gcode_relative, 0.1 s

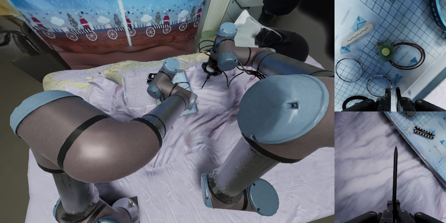R 639 -342 138, 4 -6 -100, 69 73 -2, 6. L 652 -11 61, 26 20 -94, -57 82 1, 10. Camera 163 37 785, 40 -9 -91, -21 -98 0

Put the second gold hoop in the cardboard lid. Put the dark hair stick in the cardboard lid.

T1 G91 G1 X7.0 Y24.4 Z0.1 A0.4 B0.6 C5.4 S0.0
T2 G91 G1 X-3.9 Y4.2 Z13.0 A-1.1 B0.7 C-1.8 S10.7
